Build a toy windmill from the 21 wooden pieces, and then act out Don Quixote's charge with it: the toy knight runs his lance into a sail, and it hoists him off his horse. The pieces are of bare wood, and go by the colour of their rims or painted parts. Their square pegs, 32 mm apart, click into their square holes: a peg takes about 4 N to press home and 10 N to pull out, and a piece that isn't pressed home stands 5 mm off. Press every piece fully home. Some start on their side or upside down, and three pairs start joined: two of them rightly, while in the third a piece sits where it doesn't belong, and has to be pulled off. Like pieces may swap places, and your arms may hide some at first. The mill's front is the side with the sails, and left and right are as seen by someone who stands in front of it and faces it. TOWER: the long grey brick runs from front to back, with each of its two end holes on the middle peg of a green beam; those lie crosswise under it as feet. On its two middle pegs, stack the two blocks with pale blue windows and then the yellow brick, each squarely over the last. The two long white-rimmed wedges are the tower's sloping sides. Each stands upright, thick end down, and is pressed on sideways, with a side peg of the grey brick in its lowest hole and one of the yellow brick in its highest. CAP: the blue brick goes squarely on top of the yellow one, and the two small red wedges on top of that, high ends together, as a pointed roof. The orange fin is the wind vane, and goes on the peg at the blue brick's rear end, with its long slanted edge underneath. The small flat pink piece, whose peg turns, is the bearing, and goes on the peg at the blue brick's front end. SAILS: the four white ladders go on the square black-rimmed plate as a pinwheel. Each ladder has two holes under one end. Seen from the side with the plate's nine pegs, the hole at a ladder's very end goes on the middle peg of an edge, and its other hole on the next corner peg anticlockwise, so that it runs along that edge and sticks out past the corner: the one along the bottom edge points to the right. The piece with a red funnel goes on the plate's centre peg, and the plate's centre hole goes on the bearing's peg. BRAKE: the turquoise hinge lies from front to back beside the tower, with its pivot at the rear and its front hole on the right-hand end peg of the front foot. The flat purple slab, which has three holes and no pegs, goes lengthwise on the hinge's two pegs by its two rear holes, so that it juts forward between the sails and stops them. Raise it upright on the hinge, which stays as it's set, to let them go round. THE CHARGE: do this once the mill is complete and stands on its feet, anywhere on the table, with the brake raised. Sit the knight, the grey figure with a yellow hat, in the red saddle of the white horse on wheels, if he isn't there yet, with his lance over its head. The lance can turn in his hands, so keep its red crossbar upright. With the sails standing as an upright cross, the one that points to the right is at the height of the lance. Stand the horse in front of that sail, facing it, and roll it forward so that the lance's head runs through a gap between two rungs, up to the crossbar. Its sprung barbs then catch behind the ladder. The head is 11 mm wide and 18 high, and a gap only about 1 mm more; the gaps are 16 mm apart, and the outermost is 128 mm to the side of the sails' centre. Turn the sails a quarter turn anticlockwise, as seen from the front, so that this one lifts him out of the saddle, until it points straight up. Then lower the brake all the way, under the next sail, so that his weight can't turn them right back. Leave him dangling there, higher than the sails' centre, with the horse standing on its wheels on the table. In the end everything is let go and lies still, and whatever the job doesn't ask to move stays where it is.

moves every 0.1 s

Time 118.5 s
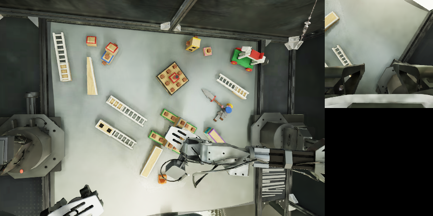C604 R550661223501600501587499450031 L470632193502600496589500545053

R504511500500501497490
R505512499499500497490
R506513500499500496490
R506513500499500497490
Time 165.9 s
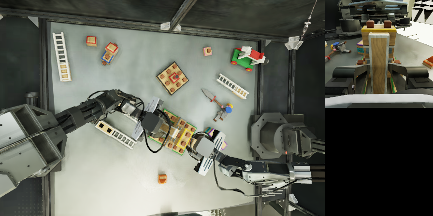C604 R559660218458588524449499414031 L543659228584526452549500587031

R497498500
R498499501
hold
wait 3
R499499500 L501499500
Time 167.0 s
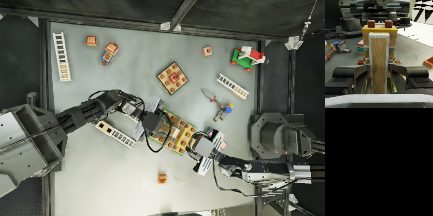C604 R558659218457587523449498414031 L543659228584526453549501587031

R498500502 L502498499
R498500503 L502498498
R497499503 L502499499
R497499502 L502499499500500499490
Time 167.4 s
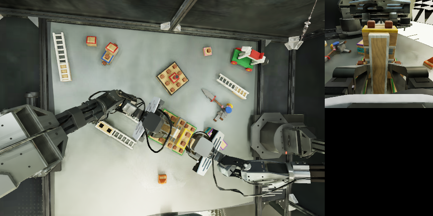C604 R558659218458588523449498414031 L544659228584526453549501587031

R497499502500500501490 L503499500
R498500502 L502500499
R498500503499499501490 L501500498
R498499504500500501490 L501497497
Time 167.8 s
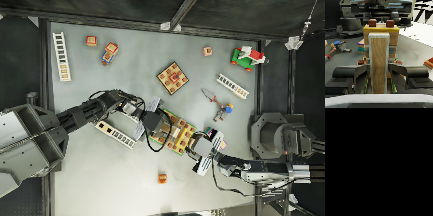C604 R557659218458588522450498413031 L544659228584526453548502587031

R499499505501501501490 L501496496
R499499505 L501496497
R498498504503501502490 L502495498
R498498503502500501490 L502497498
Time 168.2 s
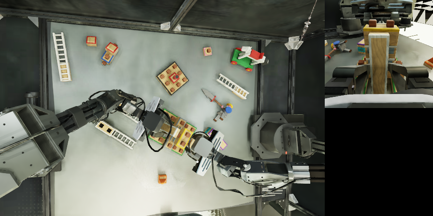C604 R557659218458588523449498414031 L544659228584526453548502588031

R498499503500499501490 L502497498
R497498504 L503497496
R496498506500500501490 L505497495
R494499507 L507497494
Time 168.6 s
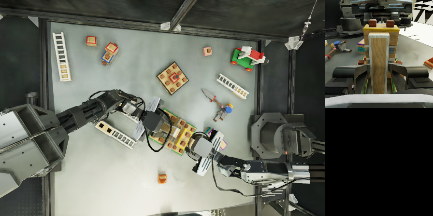C604 R557659218458588523450498413031 L544659228584526453548502588031

R492498508 L509497493
R500500500500500500490 L500500500500500500490
R500500500
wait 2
R500499500 L500500501
R501499500 L499500501
R502499499 L498500501
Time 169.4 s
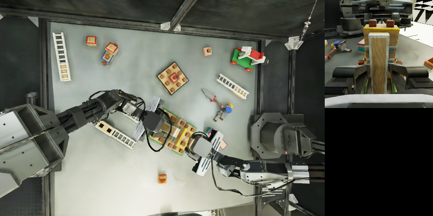C604 R557660218458588522450498413031 L544659228584526453548502588031

R504499498 L496500502
R505500498 L495500503
R505499497 L495500503
R505499498 L496500503
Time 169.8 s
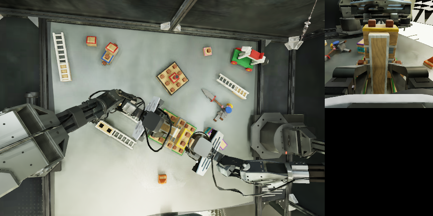C604 R557660218458588523450498414031 L544659228584526452549502587031

R504498497 L496500503
R504499497 L496500502
R504499497 L497500502
R503499498 L497500502
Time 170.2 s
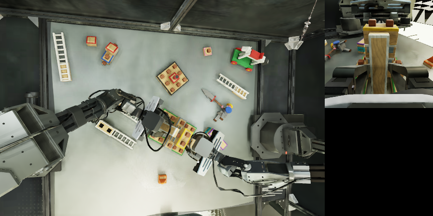C604 R558660218457588523450498414031 L543659228584526452549502587031

R502500498 L497500501
L498500500
L499498501
hold
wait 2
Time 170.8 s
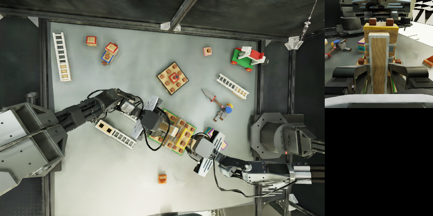C604 R558660217457588523450498413031 L542659229584526453548502587031

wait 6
R500500501 L501500499
R500499502 L501499499
R499499503499501499490 L501499498501500500490
R499498504 L501498498
R497496504 L502497498501501499490
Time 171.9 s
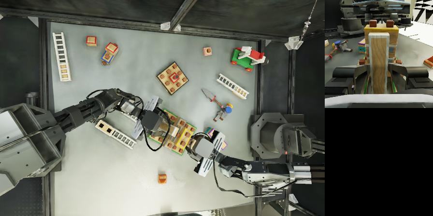C604 R559660217459588522450498413031 L543659229584526453548501588031

R496495505 L502499496
R495495505 L502499496
R495495505 L501500496
R494495504 L501499497
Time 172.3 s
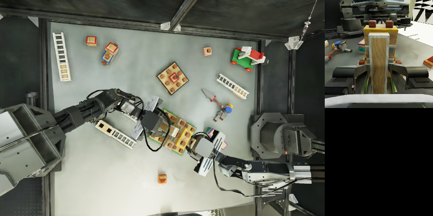C604 R559660217459589522450498413031 L543659229584526453548501587031

R494495504 L502499497
R495495504 L502499497
R497497503 L502499498
R498498502
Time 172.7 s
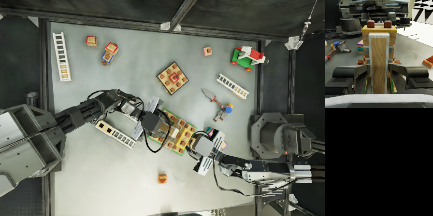C604 R558659218459588522449498414031 L543658228584526452549501587031

hold
hold
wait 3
L500500499
L499500498
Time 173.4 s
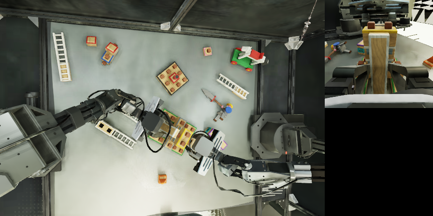C604 R558659218458588522449498414031 L543658228584526452549500587031

L500500498
R498500500 L501501499
R498500501
R498501501 L502500499
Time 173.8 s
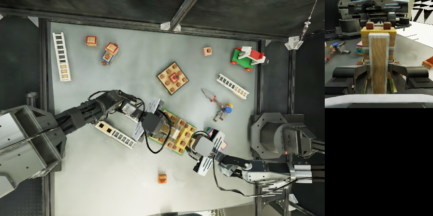C604 R558658218458588522449497414031 L543658227584526452550500587031

R498501501 L502501501
R498501501 L502501501
R498502501 L501501501
R498502499 L500502500
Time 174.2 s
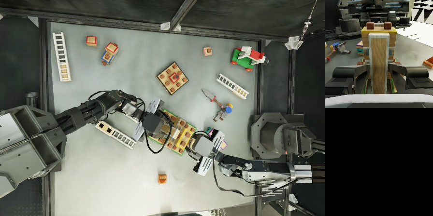C604 R557658218458588522449497414031 L544658227584526452549500587031

R498503500499499499490 L499502498
R500504502 L499500498499501500490
R500503503500500499490 L500499499
R501503503501501498490 L501499500499500499490
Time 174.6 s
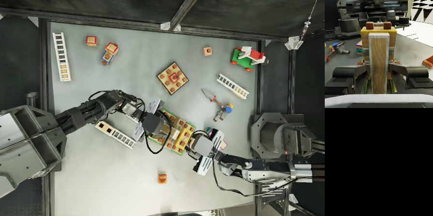C604 R557658218458588521450497413031 L543658227584526452550500587031

R501503501502501499490 L501500501
R500502500503502500490 L502501502500498500490
R500504498501500500490 L502501501500499500490
R500505496499498499490 L501500499
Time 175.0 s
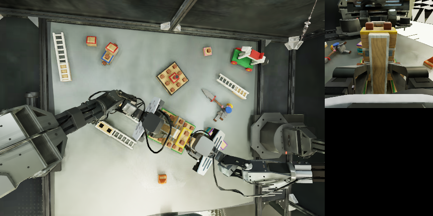C604 R557657219457587523449498414031 L544658227584526452549500587031

R499506498 L502500498
R499506501 L504500497
R497505503 L505500496
R495506505 L507500495
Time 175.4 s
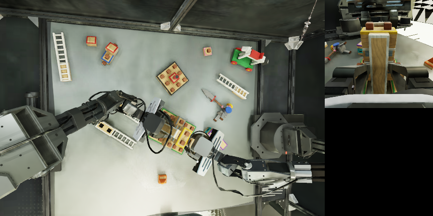C604 R557658218458588522450497413031 L544658227584526453549500587031

R495504507500502499490 L507499492499502500490
R494502509 L506498490
R500500500500500500490 L500500500500500500490
L500500500
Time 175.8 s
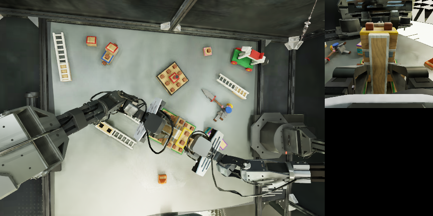C604 R556658218459588521450497413031 L545658227584526452549500587031

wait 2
R501500500
R501500500
R502500499
R504500498
R504500498
R504501498
R503500498
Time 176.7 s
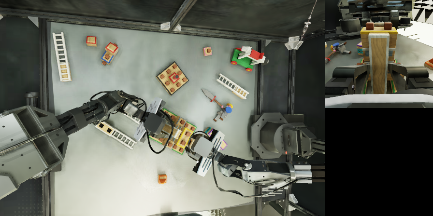C604 R557658218458588521450497414031 L545658227584526453549500587031

R503501498
R503501498
R502501498
R502502498
R502502498
R502502499
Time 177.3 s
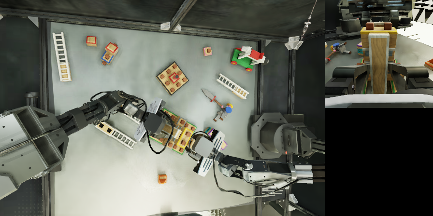C604 R557658218458588522450497414031 L545658227584526453549500587031

hold
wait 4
R501501500
R501501501
R502501503500499499490
